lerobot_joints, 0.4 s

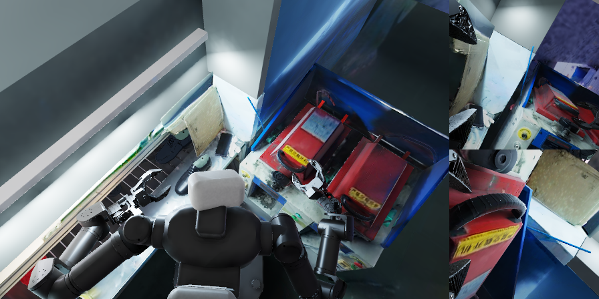R joints 34 -26 -36 -114 1 -21 43, 397 -377 217, 87 43 -25, 48 -57 67, 92. L joints 80 46 44 -130 -16 -42 5, 271 234 285, 70 -71 -9, -41 -30 -86, 92. Camera -130 -47 1351, 46 3 -89, 6 -100 0
{"right_j1.pos": 33.8, "right_j2.pos": -25.7, "right_j3.pos": -35.6, "right_j4.pos": -114.0, "right_j5.pos": 1.0, "right_j6.pos": -20.8, "right_j7.pos": 42.7, "right_grip.pos": 100, "left_j1.pos": 79.6, "left_j2.pos": 45.9, "left_j3.pos": 44.1, "left_j4.pos": -130.0, "left_j5.pos": -16.1, "left_j6.pos": -41.9, "left_j7.pos": 5.1, "left_grip.pos": 100}

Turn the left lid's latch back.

{"right_j1.pos": 46.1, "right_j2.pos": -17.5, "right_j3.pos": -42.5, "right_j4.pos": -125.5, "right_j5.pos": -7.7, "right_j6.pos": -14.4, "right_j7.pos": 45.8, "right_grip.pos": 33, "left_j1.pos": 79.6, "left_j2.pos": 45.9, "left_j3.pos": 44.1, "left_j4.pos": -130.0, "left_j5.pos": -16.1, "left_j6.pos": -41.9, "left_j7.pos": 5.1, "left_grip.pos": 100}
